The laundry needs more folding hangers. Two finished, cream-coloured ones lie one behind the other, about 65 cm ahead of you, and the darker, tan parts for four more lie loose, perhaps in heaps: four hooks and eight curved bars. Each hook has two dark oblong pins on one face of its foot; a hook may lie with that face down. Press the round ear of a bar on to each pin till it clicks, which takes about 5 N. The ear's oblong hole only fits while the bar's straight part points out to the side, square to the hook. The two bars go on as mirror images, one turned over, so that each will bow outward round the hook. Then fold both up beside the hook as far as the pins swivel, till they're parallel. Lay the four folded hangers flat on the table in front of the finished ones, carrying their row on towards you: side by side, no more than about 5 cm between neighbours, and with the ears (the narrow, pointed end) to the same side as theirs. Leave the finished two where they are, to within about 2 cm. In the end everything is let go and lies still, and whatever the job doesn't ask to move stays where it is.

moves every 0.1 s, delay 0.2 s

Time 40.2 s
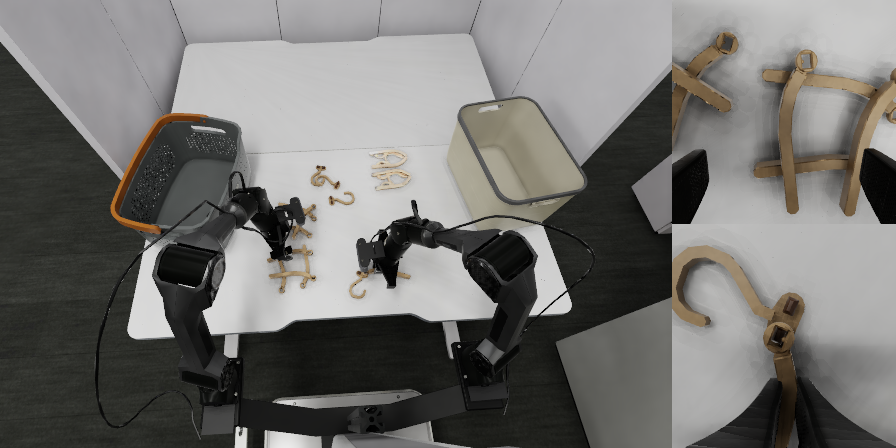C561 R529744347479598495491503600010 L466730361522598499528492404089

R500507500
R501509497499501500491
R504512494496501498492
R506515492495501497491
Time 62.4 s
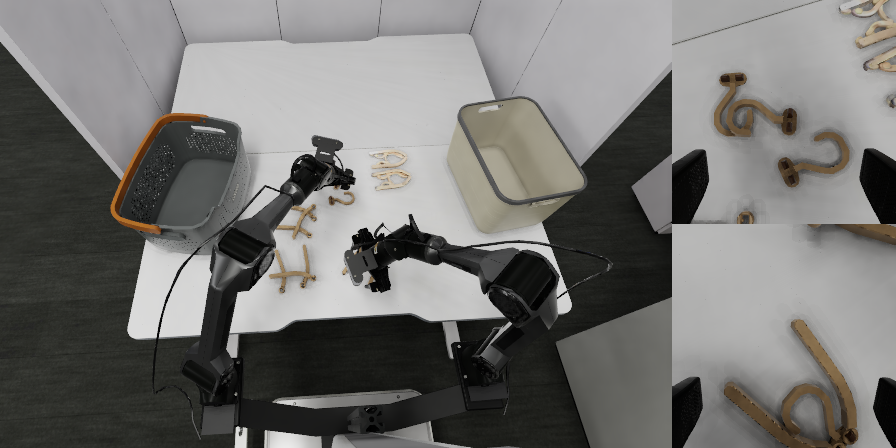C561 R516730344469594512464477590099 L497716409515582556596501472089

R505507512500477488500
R506507512499477487500
R506508513499477487500
R508509512498478487500
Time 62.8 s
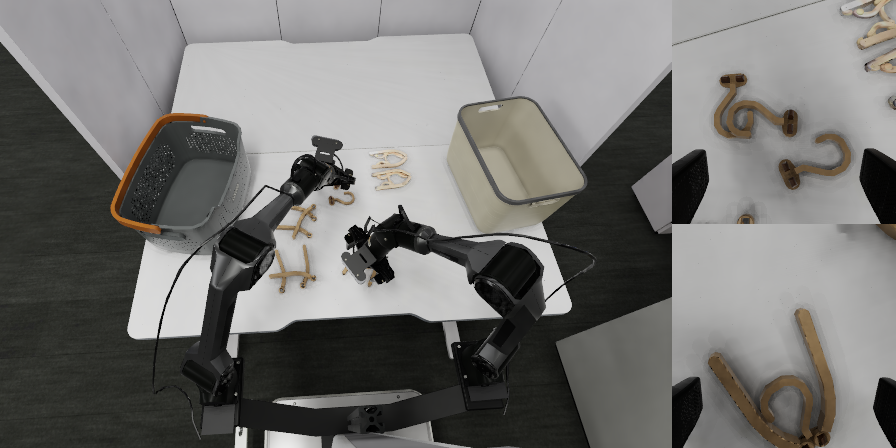C561 R517732347478597507439481577099 L497716410515582556596501472089

R508510512498480488500
R507508509498485491500
R506508507498488493500
R505508506497490494500
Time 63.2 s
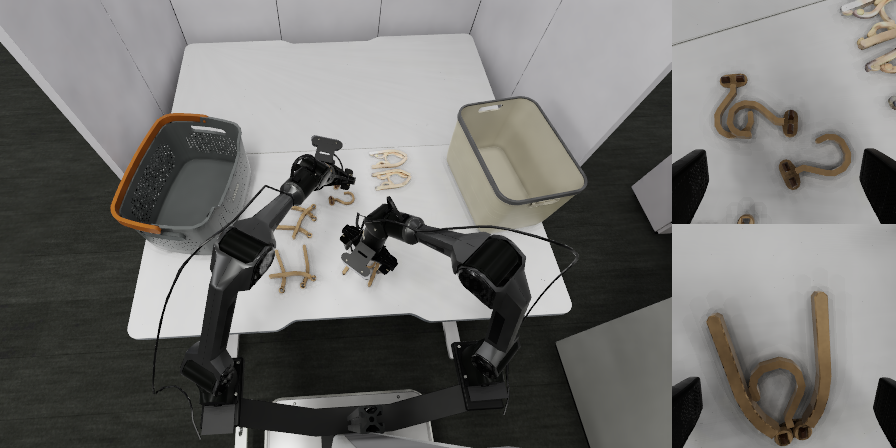C561 R519734351490599503421490561099 L497716410515582556596501472089

R504509506497491494500
R504509506497491494500
R505509506497491494500
R504506504498494496500
